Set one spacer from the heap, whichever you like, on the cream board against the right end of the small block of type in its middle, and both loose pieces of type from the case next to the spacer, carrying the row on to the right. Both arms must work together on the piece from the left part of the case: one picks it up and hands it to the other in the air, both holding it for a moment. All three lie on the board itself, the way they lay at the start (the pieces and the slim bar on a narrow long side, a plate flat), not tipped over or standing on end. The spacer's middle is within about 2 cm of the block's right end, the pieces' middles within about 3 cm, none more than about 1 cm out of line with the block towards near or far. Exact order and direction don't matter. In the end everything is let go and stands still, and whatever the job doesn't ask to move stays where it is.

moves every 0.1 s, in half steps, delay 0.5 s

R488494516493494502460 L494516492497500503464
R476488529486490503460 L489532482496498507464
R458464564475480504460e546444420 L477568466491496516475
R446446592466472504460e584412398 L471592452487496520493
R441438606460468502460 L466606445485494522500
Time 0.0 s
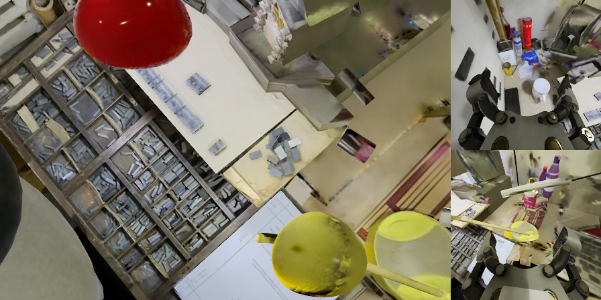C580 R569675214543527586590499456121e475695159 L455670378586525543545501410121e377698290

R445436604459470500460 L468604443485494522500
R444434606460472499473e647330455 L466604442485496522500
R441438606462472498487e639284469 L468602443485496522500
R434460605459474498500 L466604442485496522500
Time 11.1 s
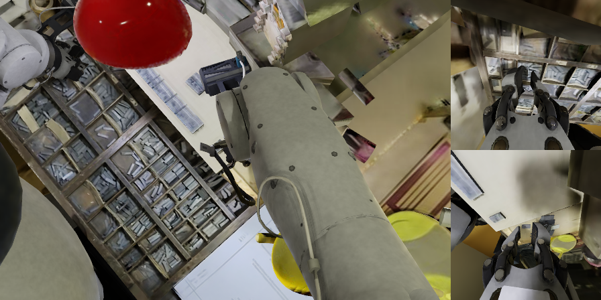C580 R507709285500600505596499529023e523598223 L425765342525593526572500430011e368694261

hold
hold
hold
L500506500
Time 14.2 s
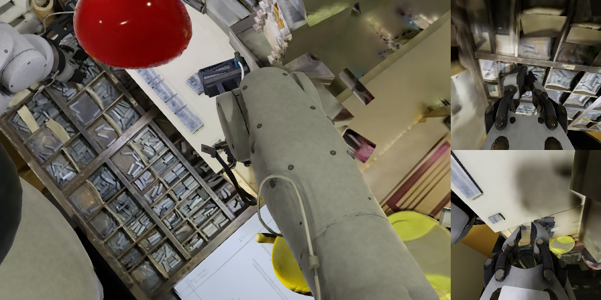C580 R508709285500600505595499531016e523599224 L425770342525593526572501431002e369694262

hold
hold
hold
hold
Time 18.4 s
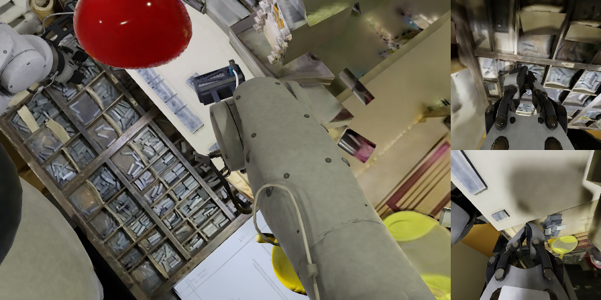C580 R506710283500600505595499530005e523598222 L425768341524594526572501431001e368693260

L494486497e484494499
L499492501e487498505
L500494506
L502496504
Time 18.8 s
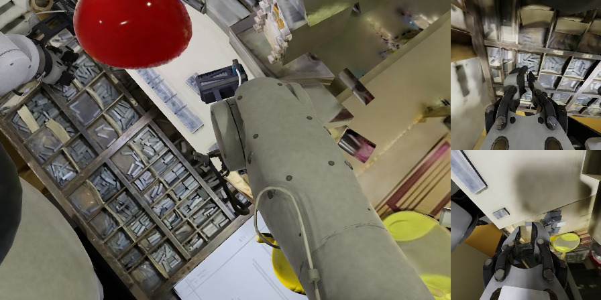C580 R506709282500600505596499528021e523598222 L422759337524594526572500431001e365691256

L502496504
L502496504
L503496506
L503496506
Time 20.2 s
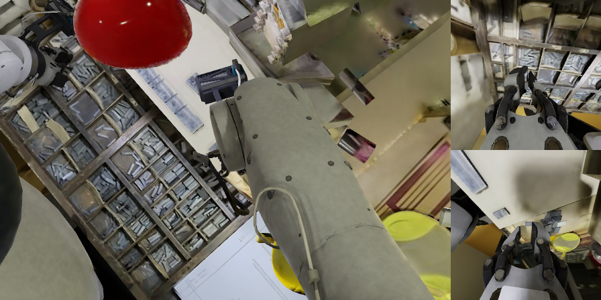C580 R506709282500600505596499528021e523598222 L421757337524593526572501431001e363690255

R506500508500500500495
R508502512501500499491
R505504510500498500492
R502506507500498500493
R502508504
R500508500
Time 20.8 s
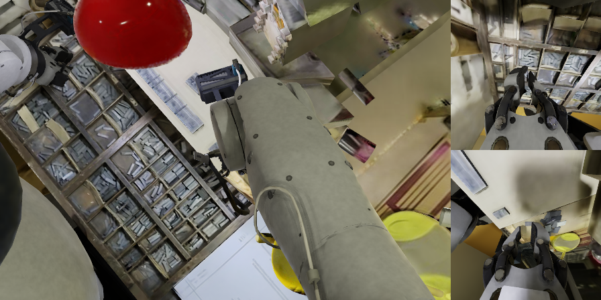C580 R506708283500600505596499528019e523598222 L421757337525593526572501431001e363690255

R501506501
R501506501
R500506503
R499508501
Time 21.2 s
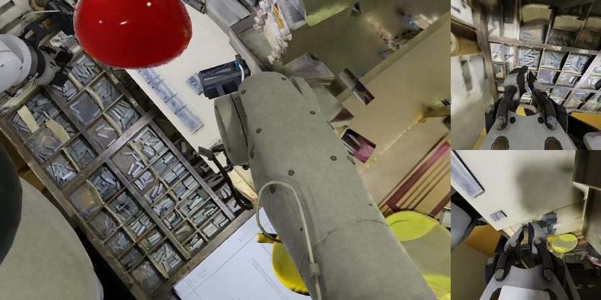C580 R507709284500600505596499528007e523598223 L421757337525593526572501431001e363690255

R501506501
R501506501
R500504500
hold
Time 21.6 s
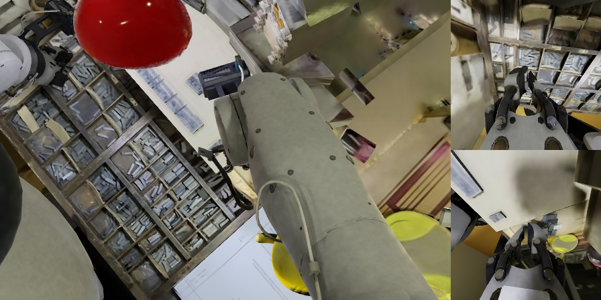C580 R507710284500600505596499528006e523599223 L421757337525593526572501431001e363690255

R500500500
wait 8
R500504500
R500504500
R498504496
R497502494
R494502489
R494500486
R494500486
R495502487
R497502492
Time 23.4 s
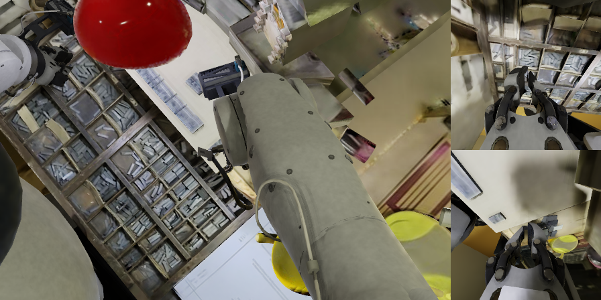C580 R507710284500600505596498528006e523599223 L421757337525593526572501431001e363690255

R500502494
hold
hold
R500500500
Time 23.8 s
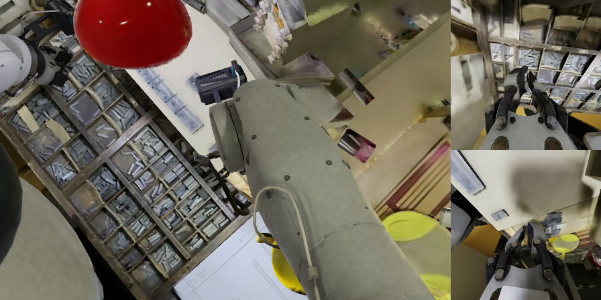C580 R506710282500600505596498529006e523598222 L421757337525593526572501431001e363690255

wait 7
R500498500
R500494500
R499494501500500500517
R499494504501502501517
R499494504501502501511
R502496504
R502496504
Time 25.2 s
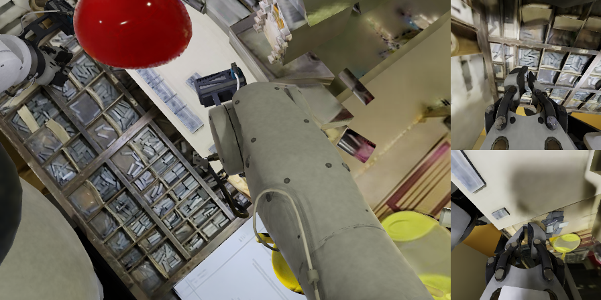C580 R506710281500600504596499528006e524598222 L421757337525593526572501431001e363690255

R502496504
R502496504
R502496504
hold
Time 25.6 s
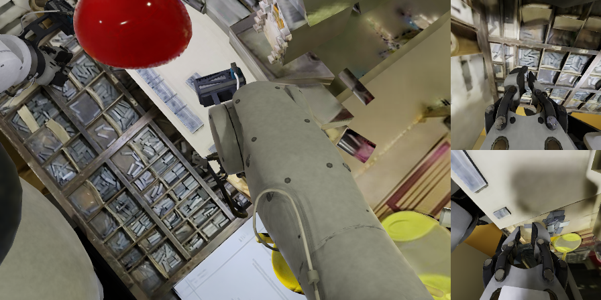C580 R505710281499600504596499528022e524598222 L421757337525593526572501431001e363690255

hold
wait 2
R503500503
R503502506
R502504504
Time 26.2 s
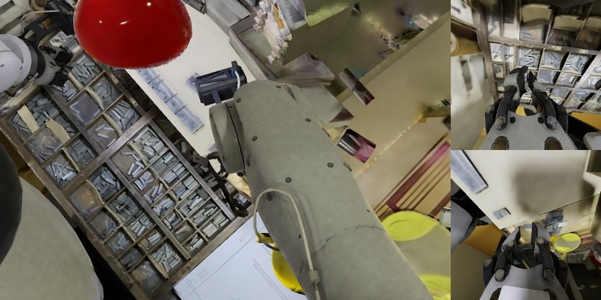C580 R505709282500600505596499528022e524598222 L421757337525593526572501431001e363690255

R499508499
R497508497
R499508499
R499508499
R500508500
R500506500
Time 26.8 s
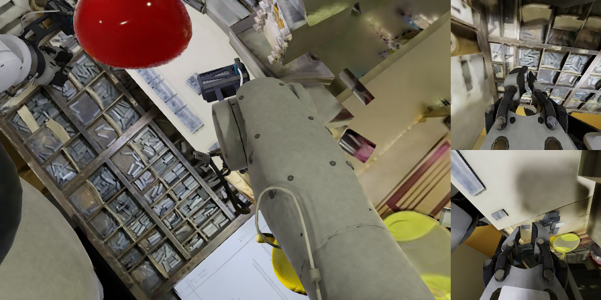C580 R506709283500600505596499527022e524598222 L421757337525593526572501431001e363690255

R500506500
R499506499
R499506499
R500500500
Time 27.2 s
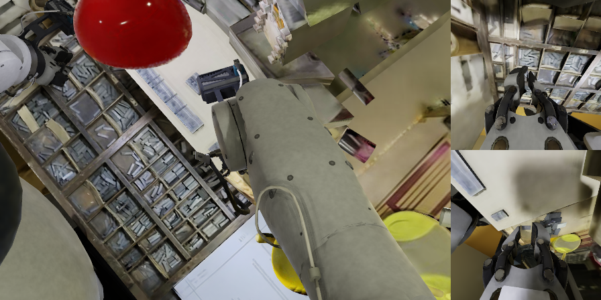C580 R506710283499600505596499527022e524598222 L421757337525593526572501431001e363690255

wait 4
R499504499
R499508499
R499506499
R500504497500500500495
R500502497500500500495
R500502497500500500491
R500502497500500500492
R500502497500500500492
R500502497500500500495
R500502497500502500495
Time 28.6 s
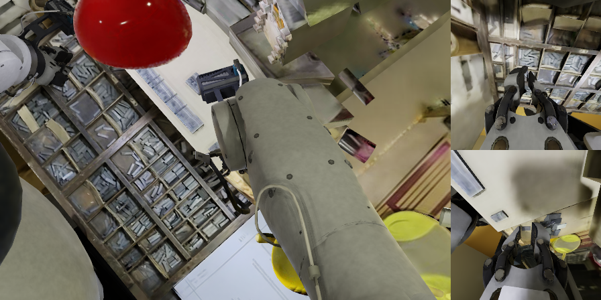C580 R506710283500600505596499528020e524599222 L421757337525593526572501431001e363690255

R499502499500502500506
hold
R499500499
hold
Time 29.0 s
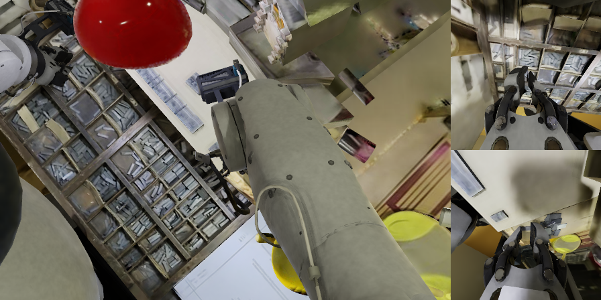C580 R506710283500600505596499528016e524599222 L421757337525593526572501431001e363690255

R500500500
hold
hold
hold
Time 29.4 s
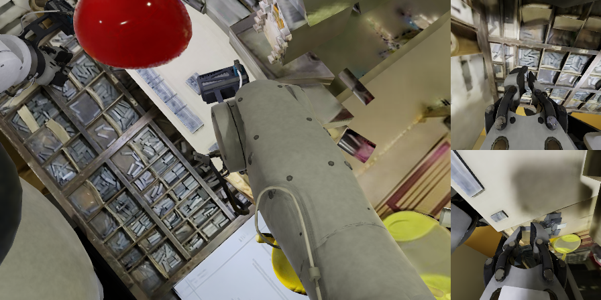C580 R506710283500600506596499527017e524598222 L421757337525593526572501431001e363690255

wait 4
R500494500
R500488500
R491476516504492501500
R480470533506486503500
R470476557510478504500
R461484573513470504500
R453496576514468505500
R451502577513468506500
R456508569510470507500
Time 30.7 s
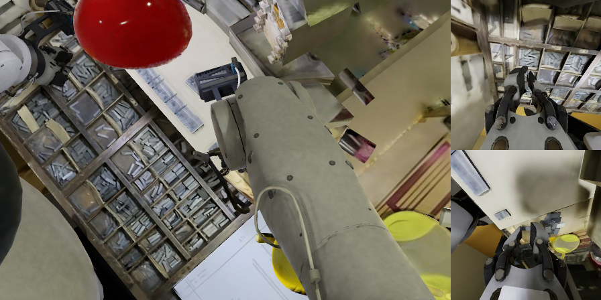C580 R505708284498600506595500530017e523598222 L421757337525593526572501431001e363690255

R462510563510474504500
R472508542507482504500
R479506526504490501500e499520516
R491502513
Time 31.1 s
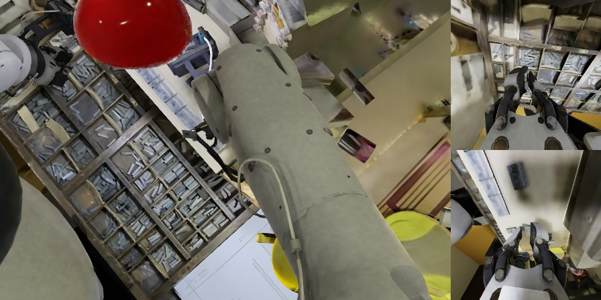C580 R497705298493599513587500549017e520599228 L421757337525593526572501431001e363690255

R492502506
hold
hold
hold
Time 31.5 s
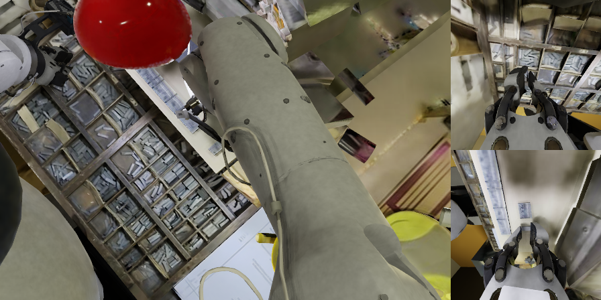C580 R491707308488598517579499562017e518603234 L421757337525593526572501431001e363690255

hold
hold
hold
hold
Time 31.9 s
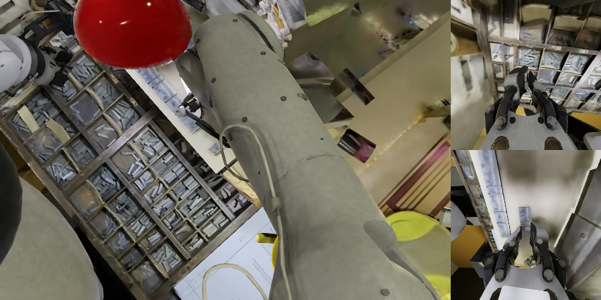C580 R490707309488598518578499562017e518605235 L421757337525593526572501431001e363690255

R499504501
R496508504
R493510505
R494506503
R499506501
R501506501
R501506499
R500506497
R499504499
R499504499
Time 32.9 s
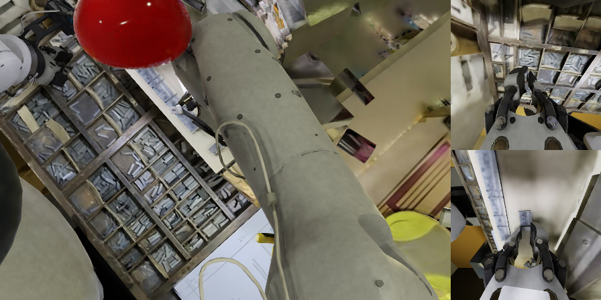C580 R489708310488598518578498563017e518606236 L421757337525593526572501431001e363690255

R499504499
R499504499
R500500500
hold
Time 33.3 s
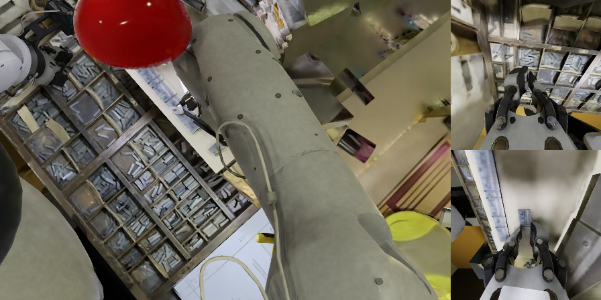C580 R490709310488598518578498562017e518607237 L421757337525593526572501431001e363690255

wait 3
R500500500
R499498501
R497498503
R496498504
R496498502
R497500500
hold
hold
R497500500500500500514
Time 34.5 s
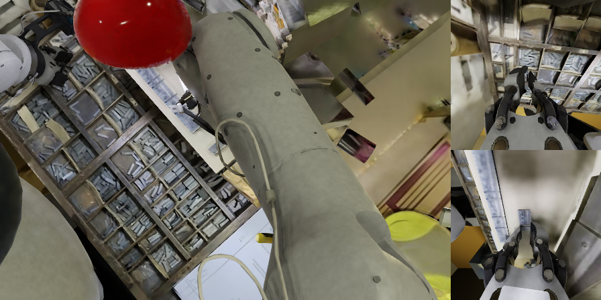C580 R489709311488598518578498563017e517607237 L421757337525593526572501431001e363690255

R497500500500500500506
hold
hold
hold
hold
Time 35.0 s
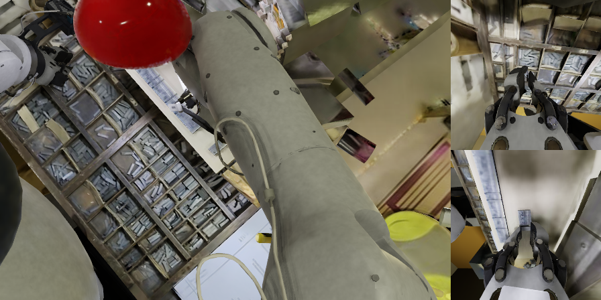C580 R489709311488598518578498563018e517607237 L421757337525593526572501431001e363690255

hold
R505494494 L504494493500506494500
R509488490 L506486487500510492500
R520476469503484500500 L507474474499516483500
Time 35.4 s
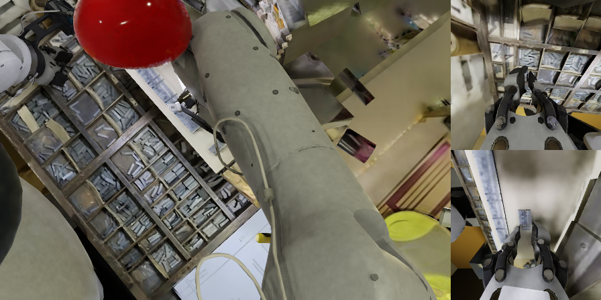C580 R489709311488598518578498563023e517606237 L421757337525593526572501431001e362690255

R523470451506466500500 L514464464499522477500
R525476434506448500495 L514462455499524477500
R519484425508434500495 L519462452500524476500
R511494426508430500491 L522464449499524477500
R502500426508432500492 L523466448499522477500
R491506432508432500494 L529466448499522477500
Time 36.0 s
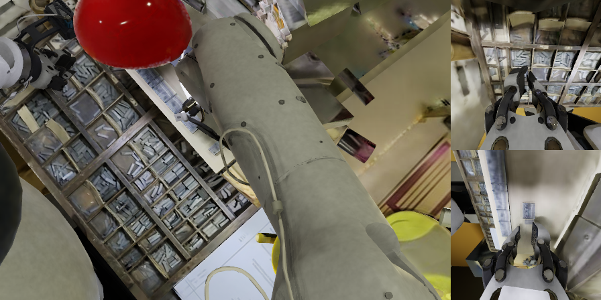C580 R490706307486597517572498570023e519604233 L423753333537590523564493424001e359687253

R483510433507430501500 L531468445497524476500
R476514437507428501500 L536468443497524476500
R473518440507430501500 L536470443498522479500
R468520446507430501500e512522484 L540468442499522477500
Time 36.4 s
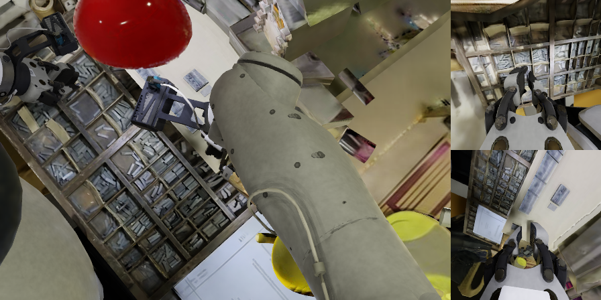C580 R493704292479597514524492597013e527603220 L429743322558581513545482413001e351681249

R466522448506428503500e499496501 L541468440499522477500e463482523
R469522450506426500500 L541470440498522479500e456484536
R470522453507428498500 L539472436498526479500
R467520459507428498500e469456540 L541472437499524477500
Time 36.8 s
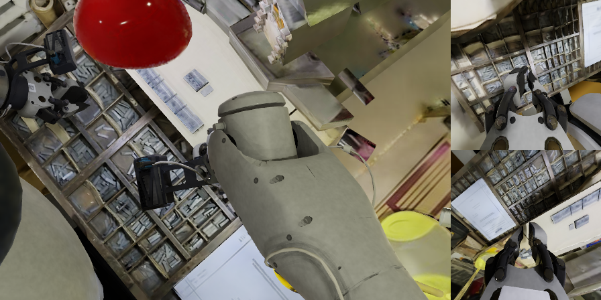C580 R489707281476597507478487597010e532608213 L435737312570571503529475407001e347677248

R468518460504426498500e463452547 L543474441499522477500e476498541
R477514466504424496500 L544470440499522477500e471502555
R476512470507424498500 L541474437499524480500
R478506477506426500500 L544472437498524479500
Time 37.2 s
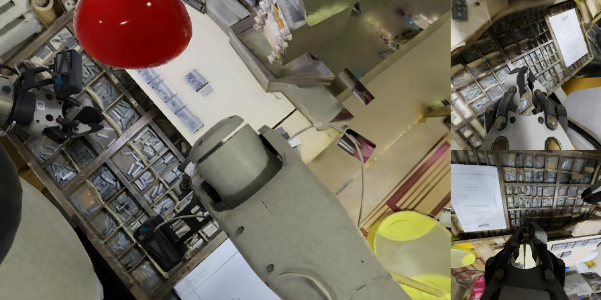C580 R481711271473596499428480566010e532608214 L444730298581557488506471404001e340674253

R481502480506426500500 L545470441499524477500e497518554
R488494489507426498500 L544470443499522477500e496518567
R494486492506426500500 L540472439500524479500
R499476501507426501500 L541470440499524477500
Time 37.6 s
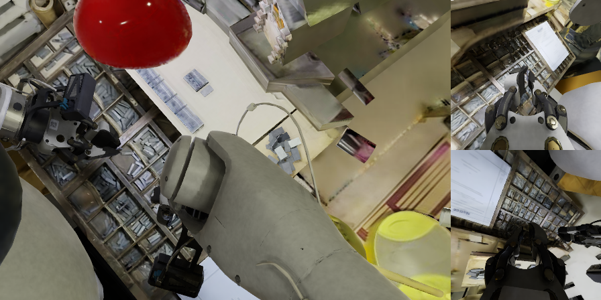C580 R474714265475596491406478524010e527603220 L452724288586545477489471405001e337675259

R506470508508426500500 L543468441497524476500e521528557
R513464515507436498500 L539470449498520479500e517524567
R518460516507444498500 L529476453501520482500
R518468516507462498500e483470492 L521484468501514487500
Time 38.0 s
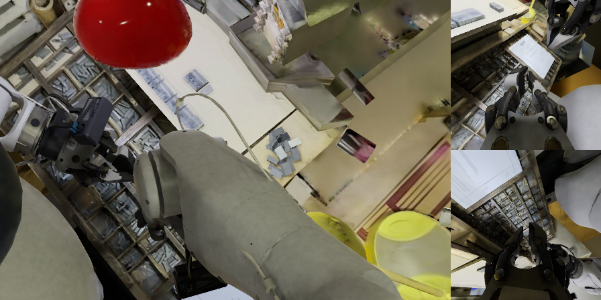C580 R469714261481597484407477470010e521598226 L460718276587531462469474408001e338678269

R513478512504478498500e484476494 L515490481501508493500e509508546
R512490508501490499500 L508494491e500500541
R507496507 L500500494
R504498504
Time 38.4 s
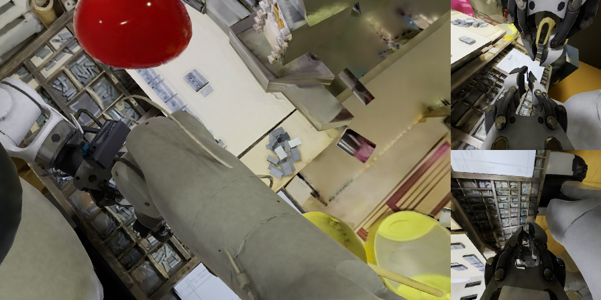C580 R470708260489597480434477428010e517594228 L468712265584516448452479415001e341683278

R506498503
R506498503
R504498501
R504500501
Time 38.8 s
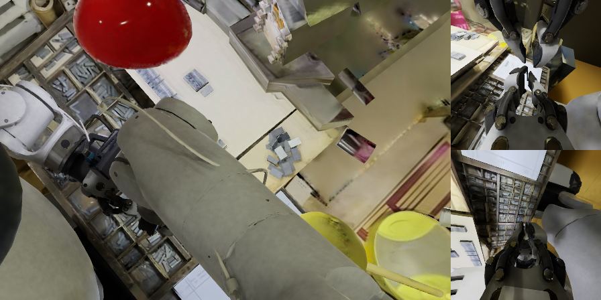C580 R471704262491598480446479419010e515590227 L470710262582513444447482417001e344685284

R504500501
R504500501
R504500501
R504500501
R504498501
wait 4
R500506500
R499510499
R497514497
R497512497
R497512494
R496514496e486494509
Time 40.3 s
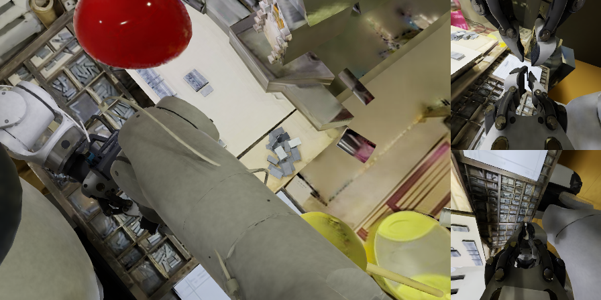C580 R472704262492598480446479419010e515590227 L470710262582513444446482417001e344685284

R496514496e484492512
R500512494
R498510496
R497510497
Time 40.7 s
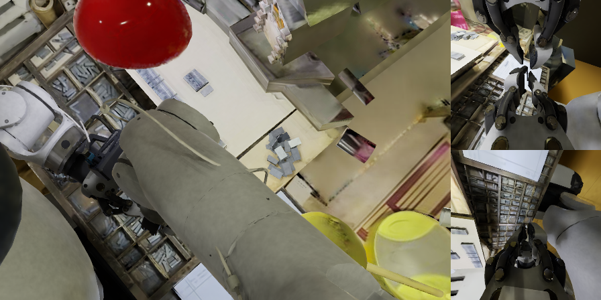C580 R472706262492598481445480419010e515591228 L470710262582513444446482417001e344685284

R497510497
R497508497e488492508
R497506497e483490506
hold
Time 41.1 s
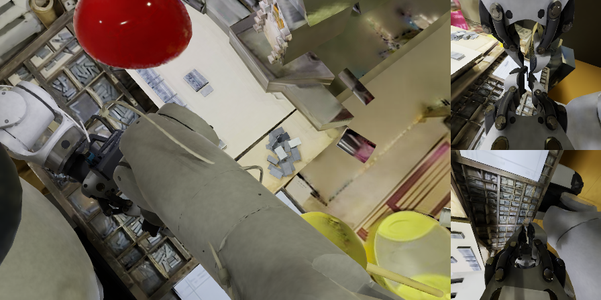C580 R472708261492598481445480419010e513590229 L470710262582513444446482417001e344685284

hold
hold
hold
R500500500
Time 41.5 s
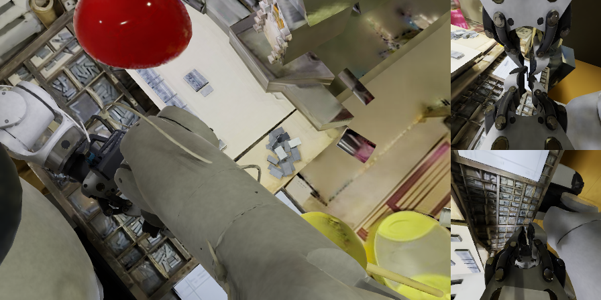C580 R471710261492598481446479419010e512590230 L470711262582513444447482417001e344685284

hold
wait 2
R500500500500500500495
R500500500500500500495
R501500501500500500495
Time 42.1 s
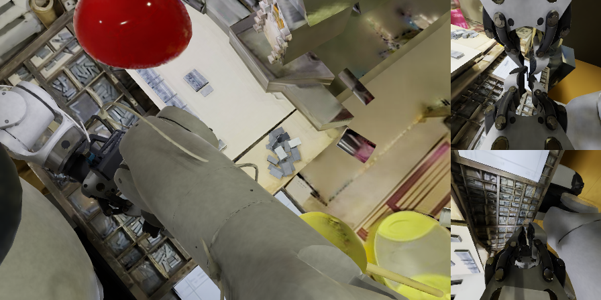C580 R472710261492598481446479419010e511590231 L470711262582513444447482417001e344685284

hold
hold
hold
hold
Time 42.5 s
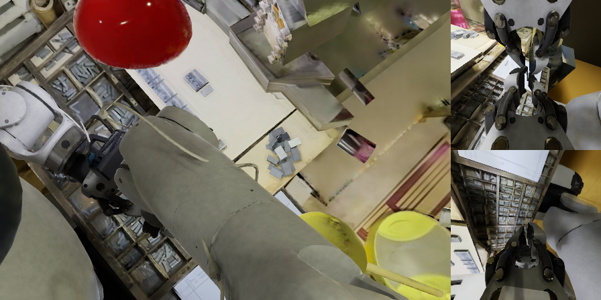C580 R472710261492598480446479419002e511590230 L470710262582513444447482417001e344685284

R499500501501500499508
R499500501
hold
R501500501
hold
R499500501
hold
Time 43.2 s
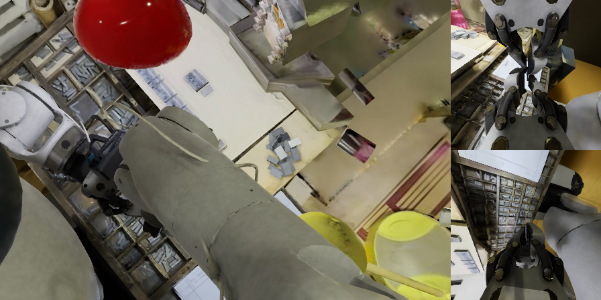C580 R472710261492598481446479419002e511589230 L470710262582513444447482417001e344685284

hold
hold
hold
L500500500500500500512
L500500500500500500512
L500500500500500500509
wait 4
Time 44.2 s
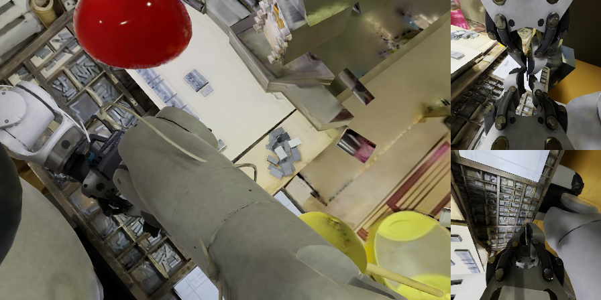C580 R472710261493598481446480419002e511589231 L470710262582513444447482417010e344685284

L493500505
L486500509
L471496520e472474545
L459498530e465462560
R506496505501504501500 L474542517492498509530
R509488517506508503500e494484489 L494586497480498517530
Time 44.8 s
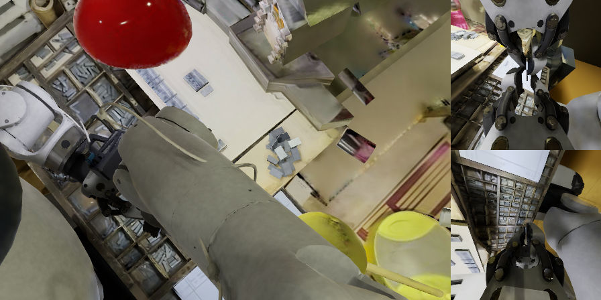C580 R472710261493598481446480418002e511589231 L470710262582513444447482417011e343684285

R517476540513516504500e496478478 L505616491470496527520e536528505
R527466557519522503500 L511624497468492533500e542530511
R530466565520526505500 L503626508472490540500
R530468565520528505500 L496618516475490545500
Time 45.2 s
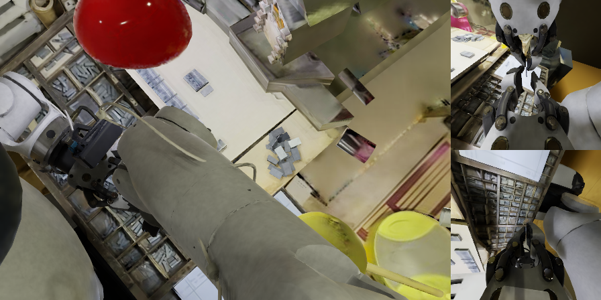C580 R471710261492598481445480419002e511589230 L465708265582510444447481418017e340681291

R531474566522526506500 L486604530481488550500
R533478568522526506500 L478594539484486553500
R533484568520526505500 L470578545491486554500
R531488566520526505500 L464568551496486555500
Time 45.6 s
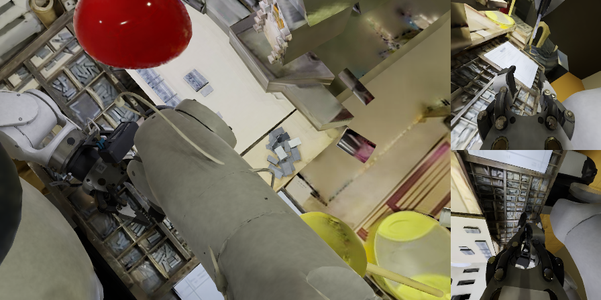C580 R474705268488599490437485424002e511586226 L467728265583513446456454423042e345685292

R531494566520526505500 L460550550501486555500
R534498566519526506500 L455544546505484556500
R533504565519524506500 L455532537510486555500
R534508566519524506500 L453526530511486553500
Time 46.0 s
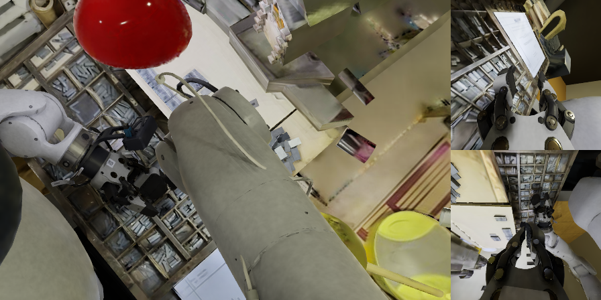C580 R480701281484598506425492435002e515586222 L465747271580534451484432428042e348687292

R523514546513518504500 L457520520518486552500
R517518526507510504500e502514513 L459518509522488550500
R506514511 L465512479526490548500
R506510505 L469512466530492547500
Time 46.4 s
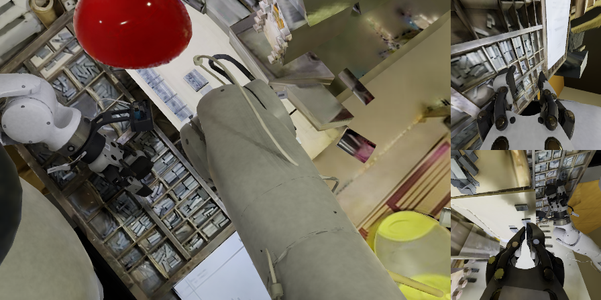C580 R487700296483595525414498450002e518590222 L457758281563568462526436428042e347686294

R502504504 L480510444529496537500
R503500503 L487512440528498528500e555532463
R502498504 L490512445519500520500e539524451
R503498506 L492510458510500512500
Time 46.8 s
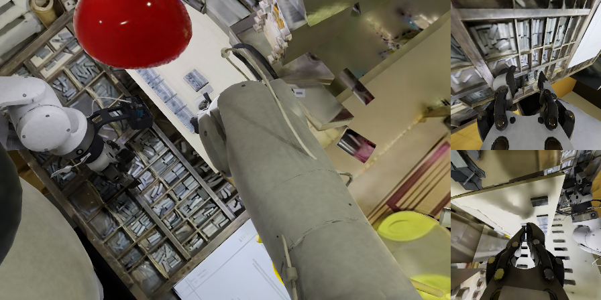C580 R490703302483593532410498457002e519593223 L450761284540589478551459425042e349687294

R502498504 L489510482506500508500
R502498504 L490508493e501502487
R502498504 L493506502e498500490
R503498503 L490508502
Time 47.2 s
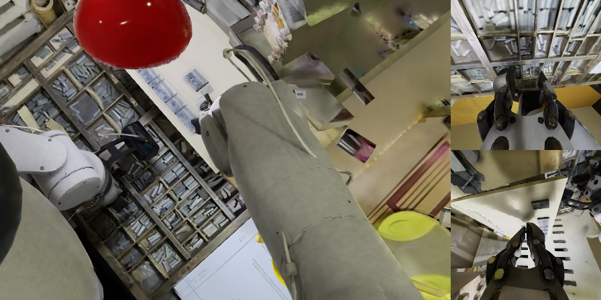C580 R490704302483593532410498457002e519593224 L447763275518598500561489422042e358693291

R503498503 L489508503
R503498503 L490508502
R503498503 L490508502
R503498503 L490506502
